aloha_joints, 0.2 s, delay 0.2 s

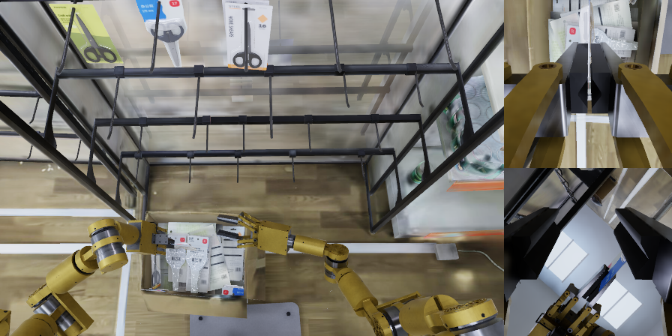R joints -90 92 90 -47 103 55 3, 391 49 520, 31 93 -21, -73 9 -67, 43. L joints 60 83 -47 -106 -30 109 25, 332 206 562, 7 -23 -97, -99 6 -9, 2. Camera 68 -50 1909, 35 -1 -94, -5 -100 -1
[1.047, 1.445, -0.829, -1.858, -0.525, 1.906, 0.443, 0.02, -1.573, 1.603, 1.566, -0.824, 1.796, 0.964, 0.045, 0.48]

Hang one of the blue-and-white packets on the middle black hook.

[1.104, 1.441, -0.762, -1.872, -0.404, 1.789, 0.451, 0.00, -1.573, 1.603, 1.566, -0.824, 1.796, 0.964, 0.045, 0.49]
